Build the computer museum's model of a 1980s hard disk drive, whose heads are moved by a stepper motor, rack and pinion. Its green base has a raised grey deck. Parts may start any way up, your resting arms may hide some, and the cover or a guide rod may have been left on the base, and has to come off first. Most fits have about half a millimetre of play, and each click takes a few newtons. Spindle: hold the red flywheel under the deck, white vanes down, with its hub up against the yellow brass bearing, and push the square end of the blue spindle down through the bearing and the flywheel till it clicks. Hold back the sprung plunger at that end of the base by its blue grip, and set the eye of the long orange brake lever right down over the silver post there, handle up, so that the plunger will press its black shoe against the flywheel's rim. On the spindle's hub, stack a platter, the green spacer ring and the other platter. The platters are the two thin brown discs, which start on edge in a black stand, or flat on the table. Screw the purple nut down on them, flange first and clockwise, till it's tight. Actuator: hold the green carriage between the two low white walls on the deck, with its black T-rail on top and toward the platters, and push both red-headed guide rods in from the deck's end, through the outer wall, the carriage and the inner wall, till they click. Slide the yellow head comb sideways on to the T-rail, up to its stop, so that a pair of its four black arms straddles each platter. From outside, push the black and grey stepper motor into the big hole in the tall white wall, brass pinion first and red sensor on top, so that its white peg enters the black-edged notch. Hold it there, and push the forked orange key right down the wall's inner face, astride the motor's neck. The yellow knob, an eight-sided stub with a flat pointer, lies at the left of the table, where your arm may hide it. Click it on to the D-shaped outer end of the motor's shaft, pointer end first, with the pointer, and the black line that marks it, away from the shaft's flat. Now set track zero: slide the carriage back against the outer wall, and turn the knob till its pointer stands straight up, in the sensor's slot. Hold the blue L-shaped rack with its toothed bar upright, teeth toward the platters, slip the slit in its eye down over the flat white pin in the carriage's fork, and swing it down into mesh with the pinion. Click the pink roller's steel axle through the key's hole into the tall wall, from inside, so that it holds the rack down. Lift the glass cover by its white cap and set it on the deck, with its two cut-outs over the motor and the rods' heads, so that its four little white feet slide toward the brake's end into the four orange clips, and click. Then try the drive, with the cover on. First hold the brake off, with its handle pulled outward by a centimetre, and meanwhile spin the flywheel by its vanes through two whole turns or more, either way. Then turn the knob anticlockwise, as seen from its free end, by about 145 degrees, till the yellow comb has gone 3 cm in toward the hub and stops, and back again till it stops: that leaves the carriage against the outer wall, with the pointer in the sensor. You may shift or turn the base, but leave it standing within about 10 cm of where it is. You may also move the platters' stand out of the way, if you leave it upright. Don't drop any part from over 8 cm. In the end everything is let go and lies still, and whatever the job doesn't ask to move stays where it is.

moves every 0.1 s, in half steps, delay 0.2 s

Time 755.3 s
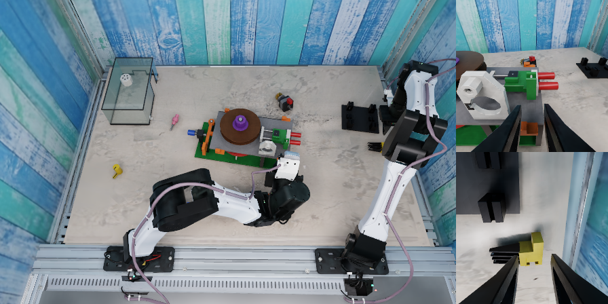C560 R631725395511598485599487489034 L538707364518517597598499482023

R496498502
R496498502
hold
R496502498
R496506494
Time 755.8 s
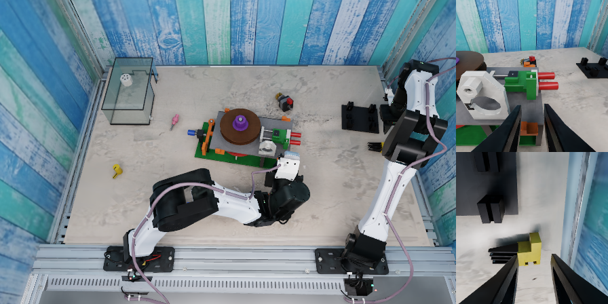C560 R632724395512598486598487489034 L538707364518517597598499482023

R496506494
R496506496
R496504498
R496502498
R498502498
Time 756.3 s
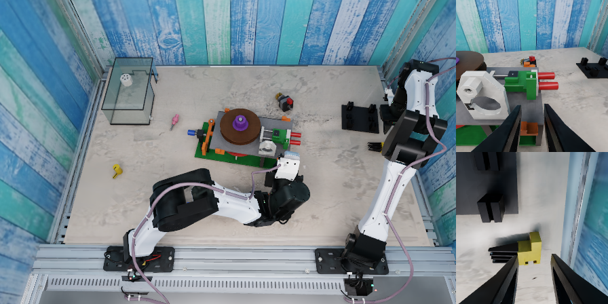C560 R631725395511598485598487489034 L538707364518517597598499481023

R498504498
hold
R504520502504500500500
R512534505
R515542511508500498500
R521526521514500495500
R519524515512500497500
R517516511510500497500
R515512511510500497500
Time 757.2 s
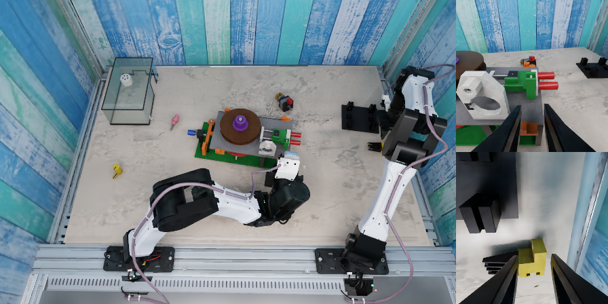C560 R631731393510598483599488489034 L538707364519517597598499481023

R514510509508500496500
R514506509508500496500
R512502505506500498500
R510504501
R508504500504500500500
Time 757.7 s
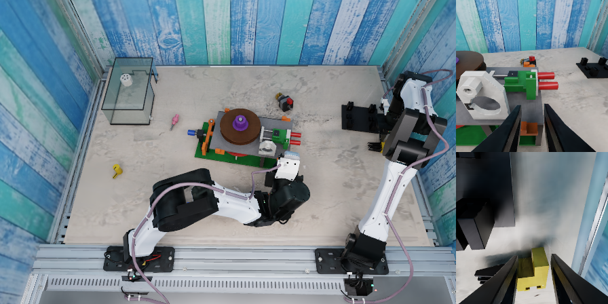C560 R632735393510598483599488488034 L538707364519517597598499481023

R508500502
R510494507506498498500
R512494507506498498500
R512494507506498498500
R512494507506500498500
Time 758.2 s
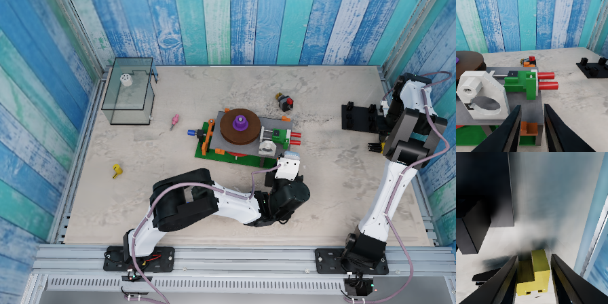C560 R632736392510598482599488488034 L538707364519517597598499481023

R510494507506500498500
R506494506506500498500
R502494506
R500492504
R500488506
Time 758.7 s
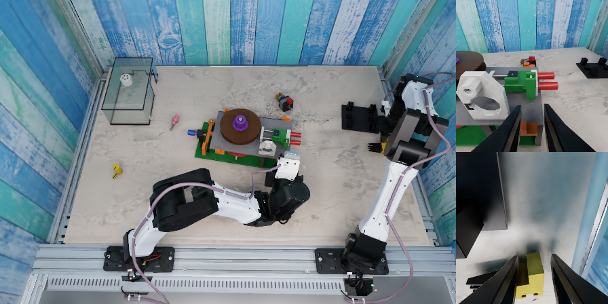C560 R633737392510598483599488488034 L538707364519517597598499481023

R500488506
R500488506
R500490504
R500490504
R498490502
R498492500
R498496500
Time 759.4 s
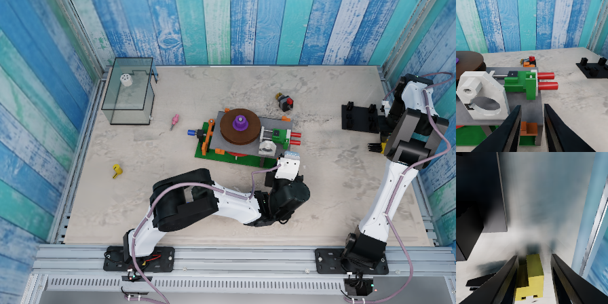C560 R633737393511598484598487488034 L538707364519517597598499481023

hold
hold
hold
R498502498498500500477 L492482498498500506500
R498502498498500500477 L484462495495500514500
R498502498498500500477 L476436499495500514500
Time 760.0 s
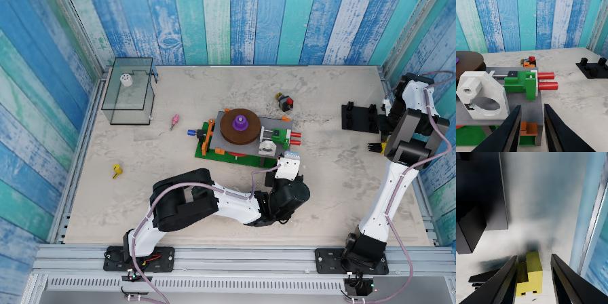C560 R633736393511598485598487488029 L538707364519517597598499481023

R498502498498500500485 L468406500497500510500
R500502498498500500486 L464382504
R500502498498500500486 L470404502
R500494498 L461426518498494504500
R500484498 L450446533496492506500
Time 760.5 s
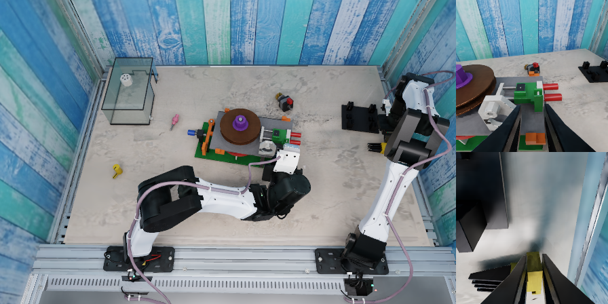C560 R633735393511598485598487488015 L535696365518518597598501482023

R500476498 L437446549496488506500
R500476498 L446446539498490502500
R500462500 L444438535498490500500
R500452500500500498490 L442440533498492500500
R500440502 L432440541496488500500
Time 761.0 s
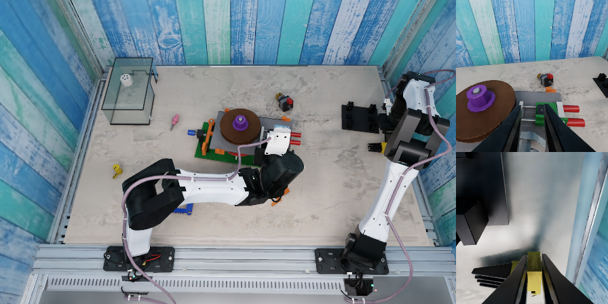C560 R633734393511598485599488488014 L527689374510519598599502489023

R498450498500500496490 L440446533498490500500
R492440500505498490490 L438446529498490500500
R482432499509498482490 L435450527496490500500
R476416503513498477490 L422444532496488500500
R482426505513498477490 L433446525498490500500
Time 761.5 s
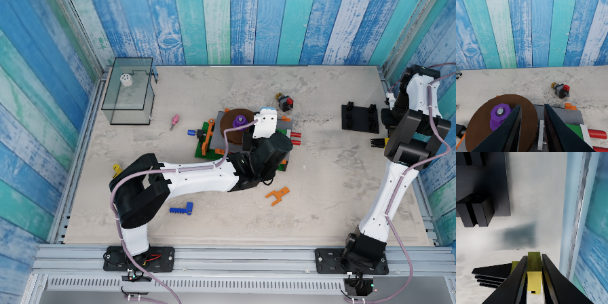C560 R633727394512598487598487488014 L517683382502520598600501497023

R488436509517500473490 L433446521498490498500
R492448506518502471490 L431448518498490500500
R490448505520502467490 L419446524496488500500
R495450516522502471490 L429450516498490500500
R499454526526502471490 L427448512498490498500
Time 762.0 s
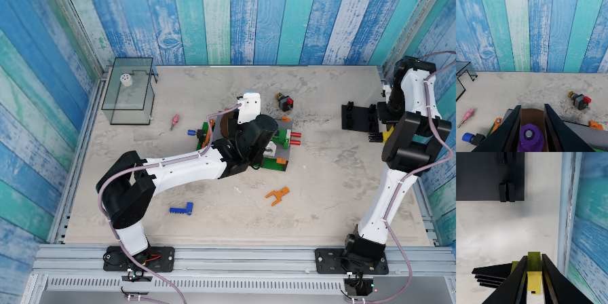C560 R626715392522597493597477490014 L505677390493522597600502507023

R500464532528504469490 L427448508498490500500
R496472532530504467490 L415448512496488500500
R498474532528504471490 L428450506498490500500
R500474542531504472490 L426450500498490498500
R503476550536506470490 L422452498496490500500
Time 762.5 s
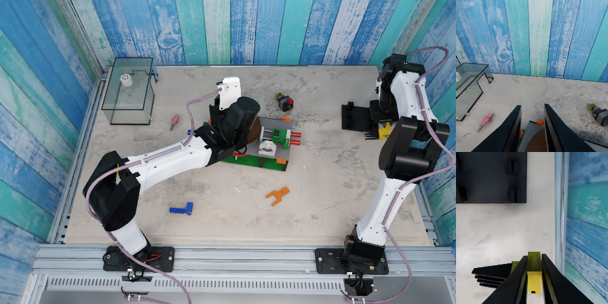C560 R621710393534594503594467489014 L491671397484523596599501516023

R497482552538506470490 L410450499496488500500
R500480548533506474490 L424454496498490498500
R498474548537506474490 L424454490498490498500
R500470548541508474490 L423456488498490498500
R492470548543508472490 L410454489496488500500
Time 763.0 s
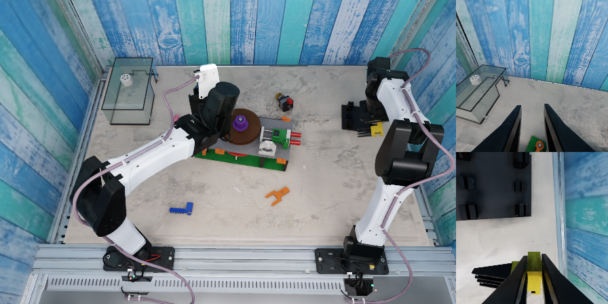C560 R618711398543589514590459485014 L477666400475524594597501525023

R496468546539508476490 L425456486498490498500
R494466546541508476490 L425454480498490498500
R494464542543510478490 L423458476498490498500
R488462539547510476490 L409456475496486498500
R492460540543510480490 L425460476498490498500
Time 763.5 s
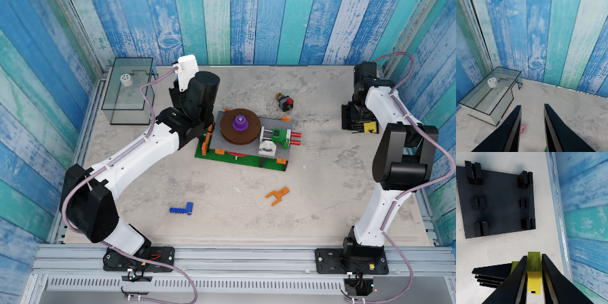C560 R613712401551582526586453479014 L463661402468525591594500533023

R490456538545510480490 L425460470498490498500
R490454534549512482490 L424466464498490498500
R484454529551512481490 L410466461498486498500
R488454529547510484490 L428468462498490498500
R488450529549512486490 L430474456498490498500
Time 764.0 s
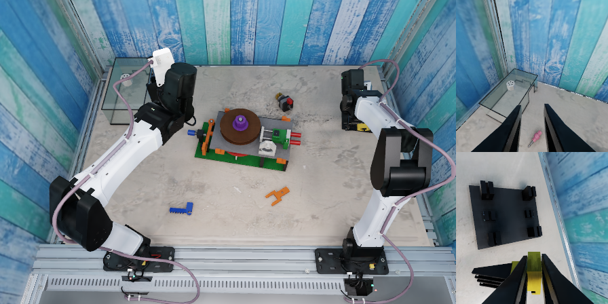C560 R608712403557573537582450471014 L448655401459526587591499543023

R489448523551512487490 L428480452498488498500
R481448517553514487490 L415482448498486498500
R485450519549512488490 L428488452498488498500
R479444513557514489490 L433494448498488498500
R476442505565516491490 L433500448496486500500
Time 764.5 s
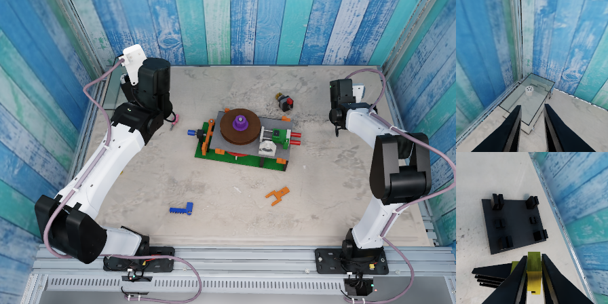C560 R603712404561563547579452463014 L433649396451525583585496552023

R466438490572516494490 L448508455494490500500
R463432486578518496490 L470510464494496500500
R467428478584520500490 L491514474494500502500
R471426472586522504490 L495518476492502502500
R478426461586522508490 L495516478492502502500
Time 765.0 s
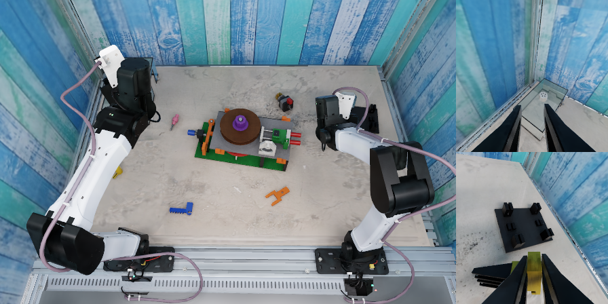C560 R595710399564548560577459451014 L423646392445524580581494558023

R482426455585522512490 L497514478494502502500
R486454461579522516490 L497510480
R485482473573522518490 L497506486
R492512494557518515490 L500502494
R496534506542516510490
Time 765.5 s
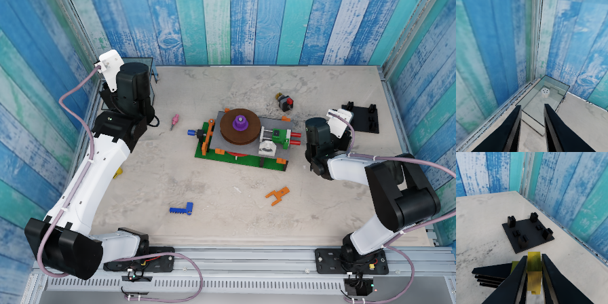C560 R588707390566527570575482437014 L422648389445526580582496558023

R501536510530514508490
R501524510528512507490
R502516506526510507490
R502516502522508505490
R502514500518508505490
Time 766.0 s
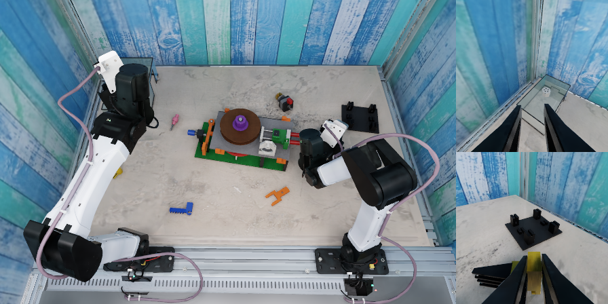C560 R587716391568520571573492432014 L422648389445526580582496558023

R504508496516508503490
R504506496514508503490
R504510494514508503490
R504514492512508503490
R504518492510508503490
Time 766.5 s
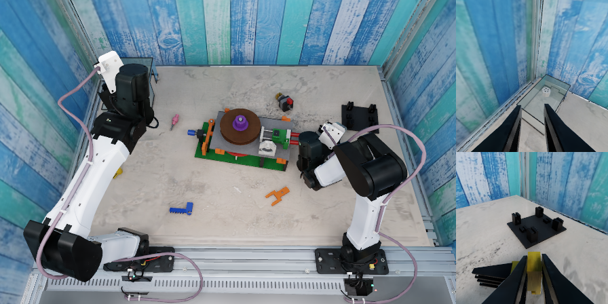C560 R586719392568518571573496432014 L422649389445526579582496558023

R504516492510508501490
R506510492510508501490
R506504492510508501490
R504498492510508501490
R504498492510508501490
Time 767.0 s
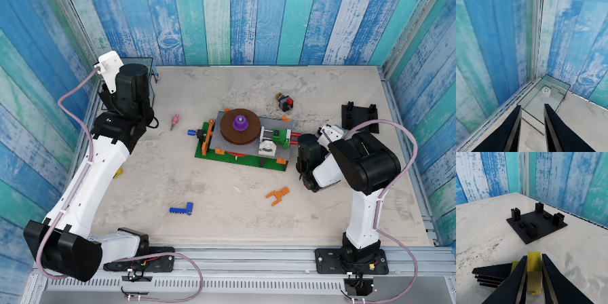C560 R586722392568518571573496431014 L422649389445526579582496558023

R504498492510508501490
R504498492510506501490
R504500494508506500490
R504498496506504502490
R502496500506502502490
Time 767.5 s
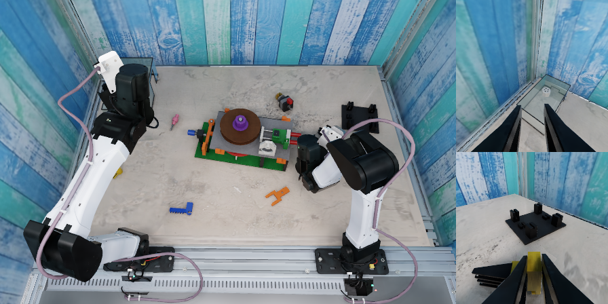C560 R587722391569517570572498430014 L422649389445526579582496558023

hold
hold
hold
hold
R500504500
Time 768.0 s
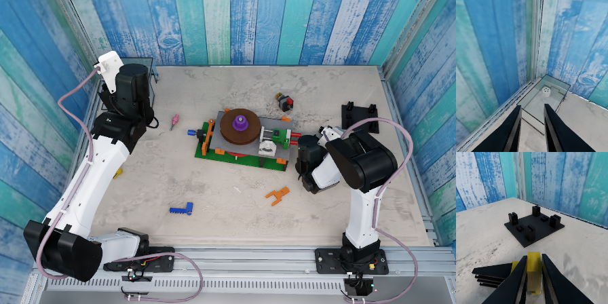C560 R587722391570515570570501429014 L422649389445526579582496558023

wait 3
R500502502502500500490
R500506502
R500508502504500498490
R500504502
R500502502
R500498502
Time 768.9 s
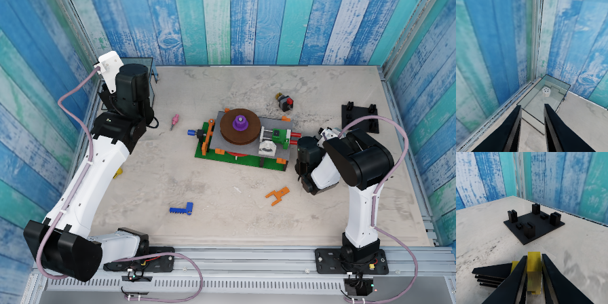C560 R587724391570515570570501429014 L422649389445526579582496558023

R500500502504502496490
R502502500
R502502500
R500500502
R500504500500502496490
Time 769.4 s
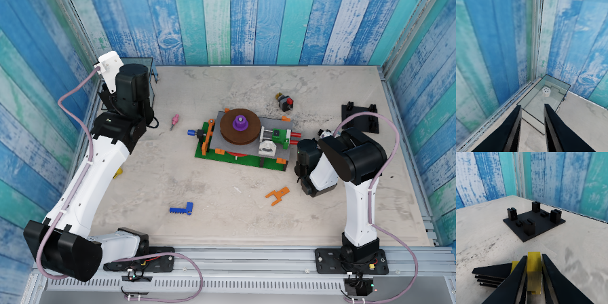C560 R587726391570513570570502429014 L422649389445526579582496558023

R500504500
hold
R500504502494500496490
R500504502494500496490
R500504502494500496490
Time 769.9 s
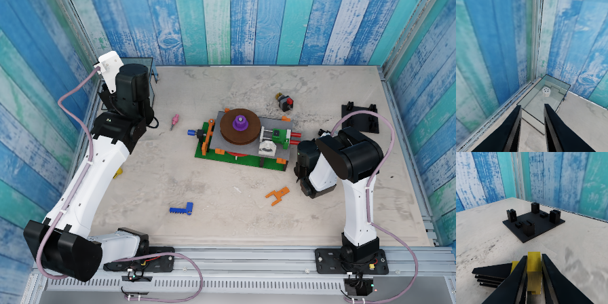C560 R587726390571512570570504428014 L422649389445526579582496558023

R500504502494500496490
R500504502494500496490
R500504502
R500504502
hold
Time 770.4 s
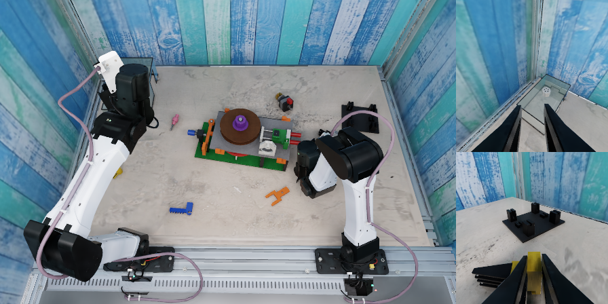C560 R587726390571512570570502428014 L422649389445526579582496558023

hold
hold
hold
hold
R500502500
